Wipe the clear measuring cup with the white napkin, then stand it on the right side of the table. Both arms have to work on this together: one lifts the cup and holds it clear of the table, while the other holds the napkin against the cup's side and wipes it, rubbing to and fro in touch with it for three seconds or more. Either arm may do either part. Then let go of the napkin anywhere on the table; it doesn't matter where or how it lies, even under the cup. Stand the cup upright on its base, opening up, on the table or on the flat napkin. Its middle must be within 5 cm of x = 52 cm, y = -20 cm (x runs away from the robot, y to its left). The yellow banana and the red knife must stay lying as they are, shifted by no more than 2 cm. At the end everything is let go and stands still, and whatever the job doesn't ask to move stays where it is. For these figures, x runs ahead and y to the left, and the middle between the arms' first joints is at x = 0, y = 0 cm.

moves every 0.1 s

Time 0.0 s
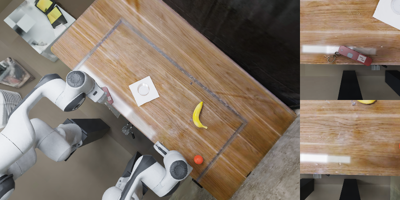C585 R526788205498600501575502434079e450704118 L427792289498600498575500434078e356704200

R499502504500497500500 L505503501500500500467
R497504508500494500500 L510507501500500500467
R493511520500485500500 L524517502500500500483
R489518530499477500500 L538527503499500500505
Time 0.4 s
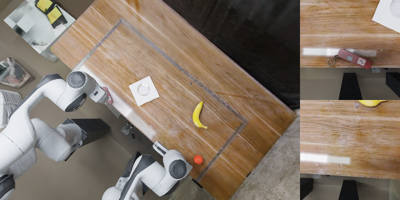C585 R526788207499600502580502440078e451704119 L429792289499600501575501434043e357703202

R485527543499468500500 L554540504
R483534551498463500500 L565549505496499500500
R483537555497460501500 L571553507496498500500
R484538557497459501500 L574555509495498500500
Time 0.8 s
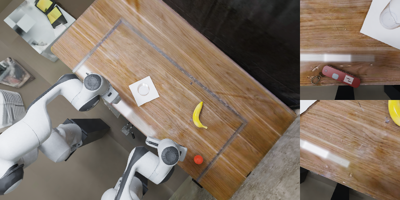C585 R520795220500600502596500472078e460700125 L445803290501600502574501433045e369698215

R485537558496459501500 L575555510495498500500
R486536559497459501500 L575554510495498500500
R487534556497461500500 L571551509496498500500
R487533554497463500500 L567549508496497500500
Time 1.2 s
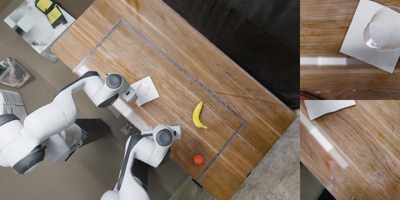C585 R515804236500600501599499512078e470697140 L465817292502600500574499432045e388698232

R490529546497468500500 L557542507497497500500
R492525539497473500500 L549536507498498500500
R495519529498480500500 L535527507
R498515521498485500500 L525520506
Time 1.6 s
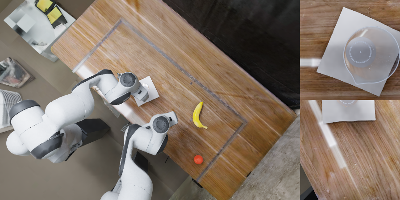C585 R512810246500600499593500537078e475697152 L479826293503600498574496433045e400702243

R499510513499491500500 L515512504
R500507508499494499500 L508508503
R500505505499496499500 L504505502
R500504504499497499500 L503505501
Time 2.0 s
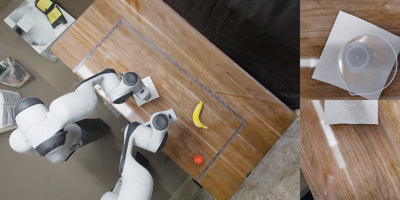C585 R512811248500600499591500541078e476697154 L481827294504600497574496433045e403703245

R501504503499497499500 L502505501
R501505503499497499500 L502505501
R501505503499497500500 L502505501
R501505503 L502505501
R501505503 L502505501
R501505503 L502505500
R501505503 L503505500
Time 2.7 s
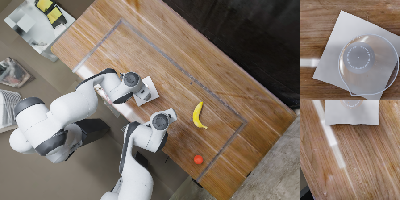C585 R512811248500600499591500542078e476697154 L481828294503600498575497434045e403703245

R501505503 L502504500
R501504503 L502502501
R501503502 L501501501
hold
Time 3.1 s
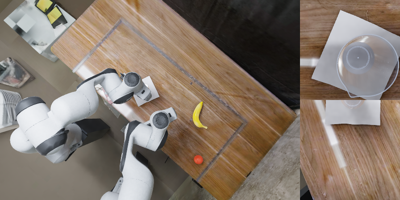C585 R512813249500600498590501543078e476698156 L481828294502600498575497434045e404704245

hold
R501498499
R501498499
R501498498
R501498498
R501498498
R501498498
R500498498
R500498498
R500498498
R500498498
R499498498 L502501505
R499498499 L504502510
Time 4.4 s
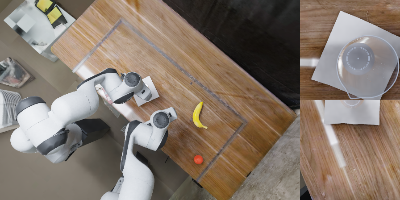C585 R512813249500600498590501543078e477698156 L482828294502600498575497434045e405704246

R499498499 L507514519
R499498499 L510525525
R499498498 L508536522
R499498498 L506542515
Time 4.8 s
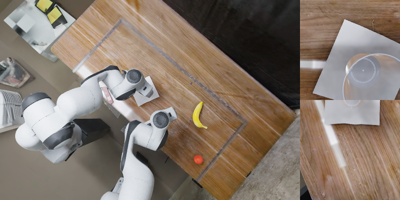C585 R512813249500600498590501543078e477698156 L484834299502600499575498434045e409707251

R499498498 L504539508
R499498498 L502532504
R499498498 L501522503
R499498498 L501514503
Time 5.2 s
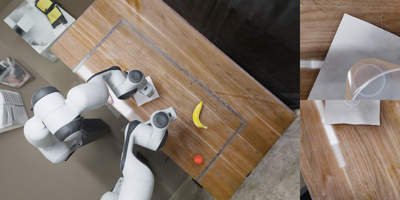C585 R512813249500600498590501543078e477698156 L484845300502600498575497434045e415712256

R499498498 L500508503
R499498498 L500504503
R500499498 L500501503
R500499498 L500499503
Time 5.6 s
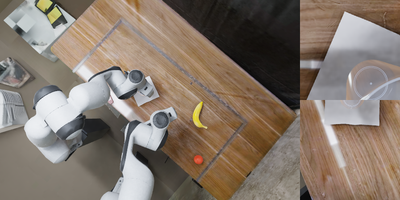C585 R512812249500600498590500543078e476698156 L485847300502600498575497434045e416713257

R499500498 L500499502500500500460
R499500498 L500499502500500500460
R499500498 L499499502500500500471
R499500498 L499499502500500500493
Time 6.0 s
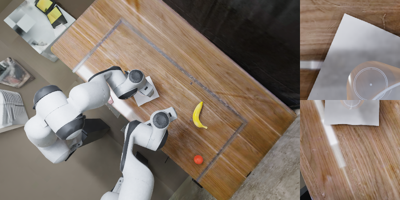C585 R512812250500600499590500543078e476698156 L485847301502600498575497434004e416713257

R499500498
R499500498
R499500498
R499501498
R499501498
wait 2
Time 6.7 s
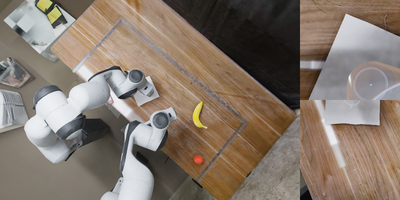C585 R512812249500600498590501543078e476698156 L485847301502600498575497434004e416713257

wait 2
R500500500500500499472 L500493500
R500500500500500499472 L500487500
R500500500500501500486 L500469499
R500500501500501500507 L499452499
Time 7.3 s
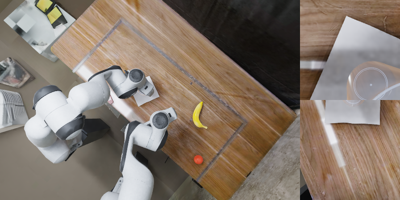C585 R512812249501600498590500544049e476698156 L485845302502600498575497434004e415713257

R499500501 L491444501494497491496
R499501502 L484442503489494481496
R496504506 L465447509485492474496
R492507510 L445453515484491472496
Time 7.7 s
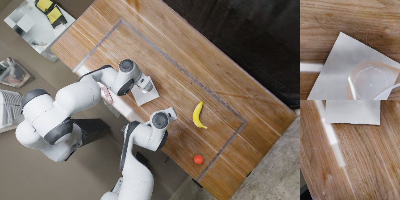C585 R512812249501600498590500544050e476698156 L483831305521597487577476441004e405707253

R487513517 L430458519484491472496
R483518523 L426459520485491472496
R478527532 L428460520485490471496
R476534539 L431461519485490470496
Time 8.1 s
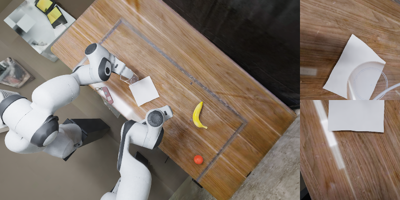C585 R506815253501600500590499544050e476698159 L462821315548584474572446457004e393702250

R472540549 L439466517485490469496
R469544556 L447470515485489469496
R468547559 L465478509487490471496
R467548561 L481484504489491474496
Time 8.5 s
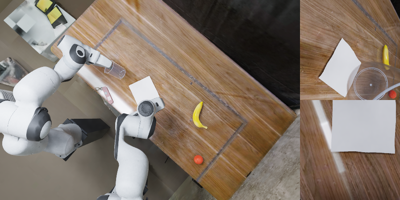C585 R496824264502600500590499544050e478702172 L445813321572562468557421475004e386701251

R471544555 L496491499493494482496
R476540549 L504497497497496488496
R484531539 L507499497499498492496
R489524530 L506498497501498494496
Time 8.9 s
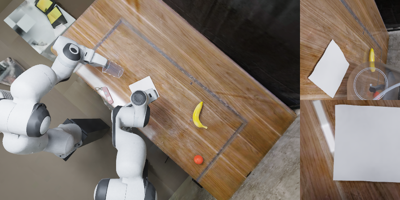C585 R489832275502600499590499544050e479707184 L444813321578554468550416482004e385701253

R495517522 L505497498501499495496
R498512516 L505497498501499495496
R499510512 L505497498501499495496
R499509510 L505497498501499495496
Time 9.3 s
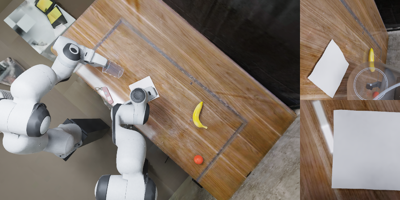C585 R488834278501600499590499544050e479709187 L444813321578553468550415482004e385701253

R499510509 L505497498501499495496
R499510508 L505497498501499495496
R499509507 L504498498501499496496
R499508507 L502500498
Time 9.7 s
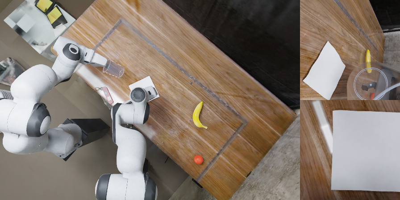C585 R488834278501600499590499543050e480710188 L445812321580551469547414481004e385702253

R499507507 L500501498
R499506506 L500500498
R500505505
R500505504
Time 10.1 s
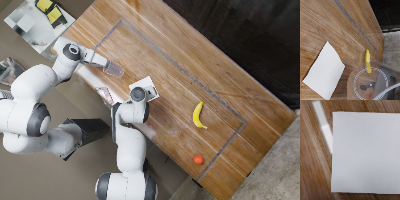C585 R488835279501600498590500543050e480710188 L446812321580551469547414481004e385702253

R501504504
R501504504
R501504504
R500504504
R500505504
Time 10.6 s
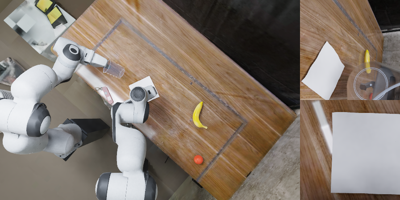C585 R488835279501600499590500543050e480710189 L446812320581550469547414481004e385702253

R501504503
R501504503
R501503502
R501503502
R501502502
R501502502
R501502502
R501502502
R501502502
R501502502
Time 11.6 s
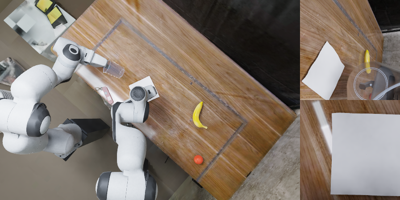C585 R488836280501600498590500543050e480711189 L446812320581550469547413481004e385702253

R501502501
R501502500
hold
hold
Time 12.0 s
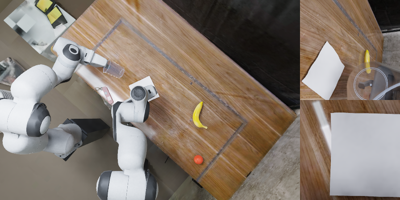C585 R488836280501600498590500543050e480711190 L446812320581550469547413481004e384702253

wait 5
R496503502
R492506505
R482518512
R474529518
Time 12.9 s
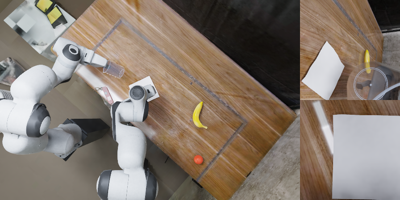C585 R486838281501600498590500543050e480712192 L445812320581550469547414481004e384701252

R471542521
R471551521
R479555517
R487554513
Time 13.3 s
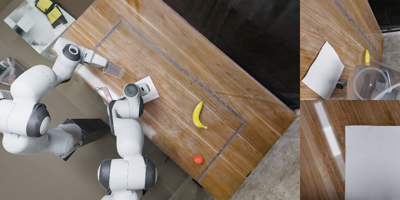C585 R477851285499600498590501543050e480720201 L445812320581550469547414481004e384701252

R495545509
R501536507
R503525505
R502518505
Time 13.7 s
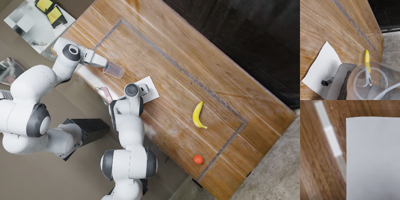C585 R477863286499600497591502542050e481727208 L445812320581550469547414481004e384701252

R501511504
R500507504
R500507502
R500507502
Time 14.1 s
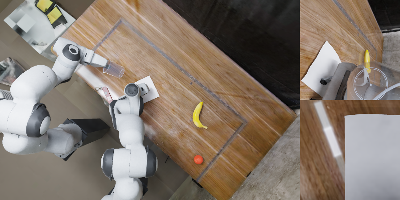C585 R477864287499600498591502542050e481728208 L445812320581550469547414481004e384701252

R500507502501499498460
R500507502501499498460
R500507501501499498466
R500508500500500498487
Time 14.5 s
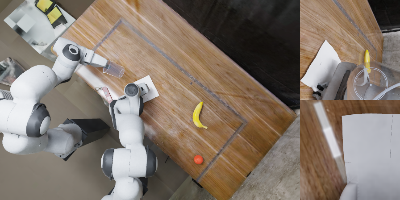C585 R477864287499600498591502542009e481729208 L445812320581550469547414481004e384701252

R501507500500500498492
R501507500500500498492
R501507500500500498492
R501507500
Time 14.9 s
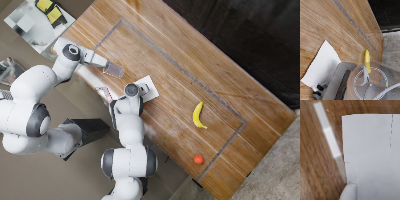C585 R477864287499600498591502542009e480729208 L445812320581550469547414481004e384701252

R501507500
R501507500
R500507499
R500507499
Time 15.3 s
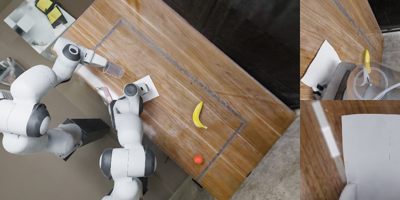C585 R477864287500600498591500542009e479729209 L445812320581550469547414481004e384701252

R500507499
R500507499
R500507499
R500507499
R500507499
R500507499
R500507499
R500507499
R503502500 L502500498
R506497501 L505500496
R513483503 L512500490
R521468506 L519501484
R525454506499502505492 L523501479
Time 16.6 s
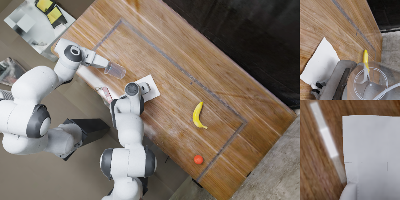C585 R480862289501600499591499541009e480728208 L449812318581549469546413482004e385701252

R526441505499505511492 L524501477
R525430502499510520492 L523500477
R523424500499513526492 L522500478
R522420499499515529492 L521500479
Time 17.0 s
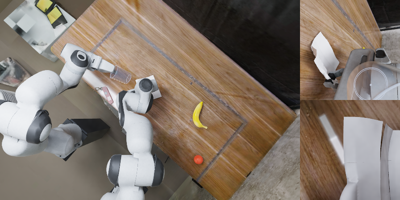C585 R488846292484599499594516529009e488722201 L456812312581550469546413481004e387700249

R520418498499516530492 L520500480
R516420498499516531492 L518500482
R511422497500516531492 L517500483
R505428496501516531492 L515500485
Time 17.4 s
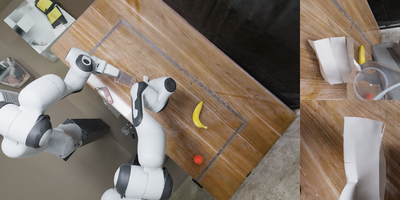C585 R495826293455589504589544508009e495716192 L461812307581550469546413481004e388700246

R501433494501516531492 L514500487
R498437493501515531492 L512499488
R497439492502515531492 L510499490
R496443492502516531492 L508499492
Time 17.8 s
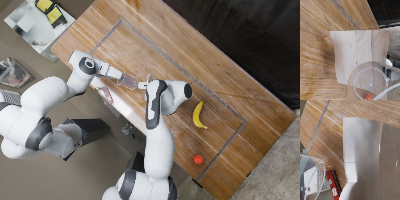C585 R497810293432572515572569492009e499713186 L465812304581550469546413481004e388700245

R495447492502517531492 L506499493
R485454496502514526492 L505499495
R475460498502512521492 L503500496
R461469502501507513492 L503500497
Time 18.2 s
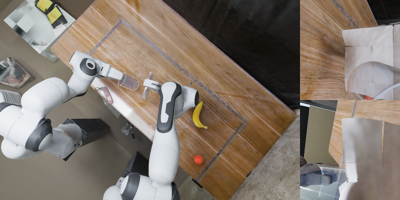C585 R495800295419552528550585483009e500712183 L466812303581550469546413481004e388700245

R452475503501503507492 L502500497
R457481501501501503492 L502499497
R467485500 L502499497
R479488497 L502499497
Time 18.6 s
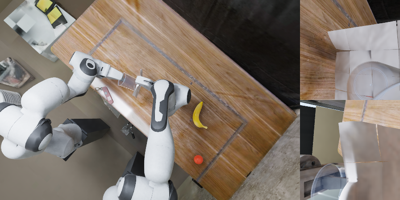C585 R485798298417549527546587482009e498712183 L466812303581550469546413481004e388700245

R488488494 L502499498
R493489493 L502499498
R494488493 L502499498
R494488493 L502500498
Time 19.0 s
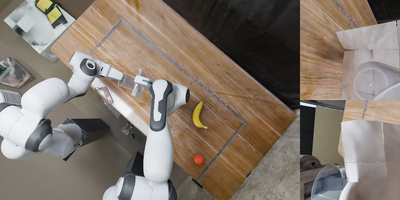C585 R484798298417549527546587482009e498712184 L466812303581550469546413481004e388699244

R494488493 L502500498
R494488493 L502500498
R494488493
R495490492
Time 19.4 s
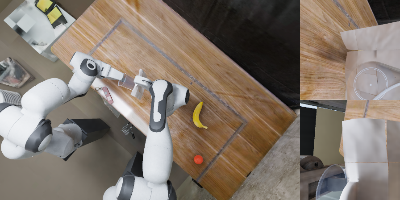C585 R483796298417548529545587481009e497711183 L466812302581550469546413481004e388699244

R496492493
R497496495
R499499498
hold
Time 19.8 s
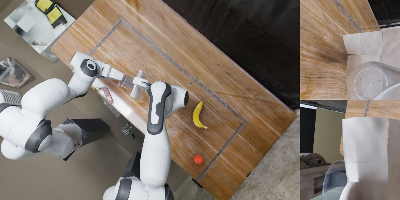C585 R483795296418549529546587481009e495709181 L466812302581550469547414481004e388699244

hold
hold
hold
hold
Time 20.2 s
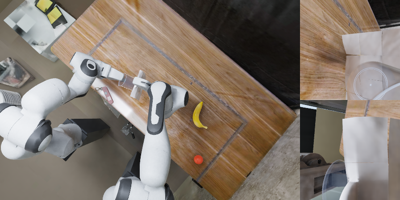C585 R482795296418549529546587482009e495709181 L466812302581550469547414481004e388699244

hold
hold
hold
hold
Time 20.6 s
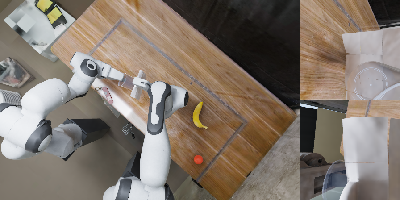C585 R482795296418549529546587483009e495709181 L466812302581550469547414481004e388699244

hold
R496499502
R492498504
R484494507
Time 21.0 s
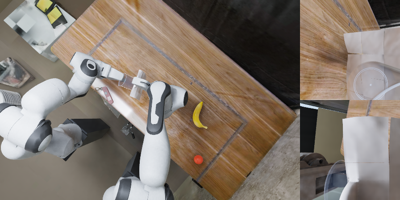C585 R481794296418549530546587483009e495709181 L466812302581550469547414481004e388699244

R477490509
R475486510
R475484510
R483486508
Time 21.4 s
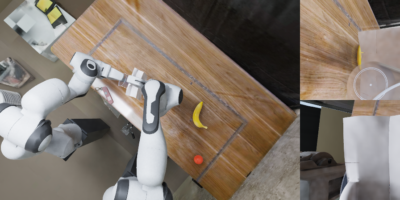C585 R475792299417548530545588485009e494709181 L466812302581550469547414481004e388699244

R491488506
R503496501
R511503498
R519510495
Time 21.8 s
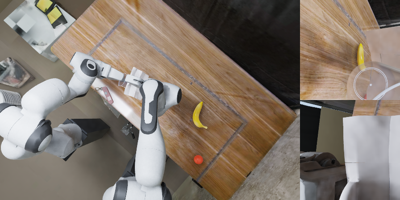C585 R474791299418548530546588484009e493708181 L466812302581550469547414481004e388699244

R524515492
R523516492
R519515493
R508508497
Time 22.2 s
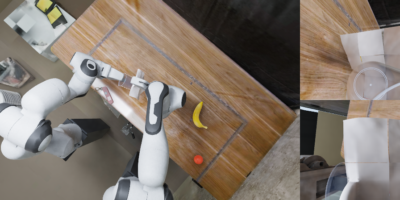C585 R481795297419549532546587483009e494709181 L466812302581550469547414481004e388699244

R499501500499497501492
R488493504499497501492
R480486507499497501492
R476482509499497501492
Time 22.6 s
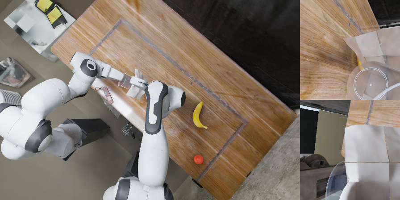C585 R478794297418548531545588484009e494709181 L466812302581550469547414481004e388699244

R475479510
R482483508
R489487505
R502496501
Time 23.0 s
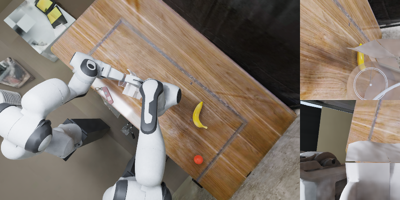C585 R473791299417548530545588485009e493708181 L466812302581550469547414481004e388699244

R511503498
R519509495
R524515492
R522516492
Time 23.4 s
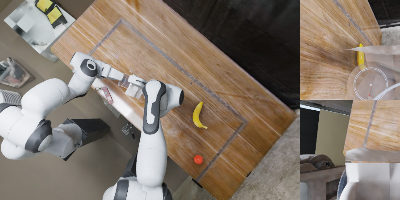C585 R478793298418548532545588483009e494708181 L466812302581550469547414481004e388699244

R518515492
R508508496
R499501500498497501492
R488492504498497500492
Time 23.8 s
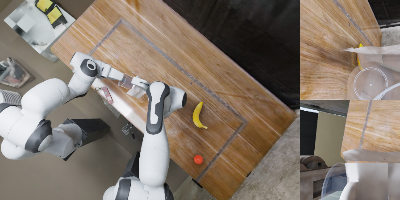C585 R481795297419548532545588483009e495709181 L466812302581550469547414481004e388699244

R480486507499497500492
R476482509498497500492
R475479510
R482482508
